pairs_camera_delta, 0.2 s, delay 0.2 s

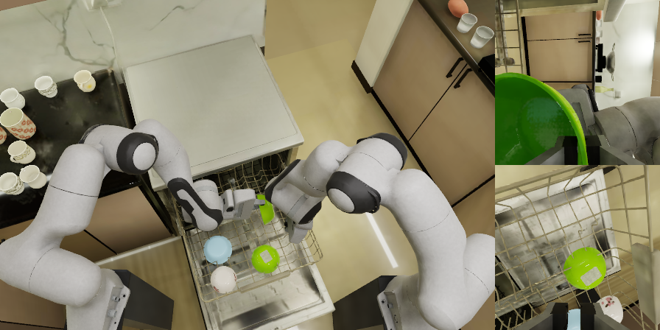R 151 231 1408, -32 65 69, 0 73 -69, 9. L 51 142 1362, 98 -9 17, 11 -49 -87, 6. Camera 1207, -1 -45 -89

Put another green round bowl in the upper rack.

R: position x=-9 y=-56 z=+59 rotation rx=+11.6 ry=-9.7 rz=-1.5 grip=+3 | L: position x=+8 y=+63 z=+120 rotation rx=+1.8 ry=+0.9 rz=+0.2 grip=-6
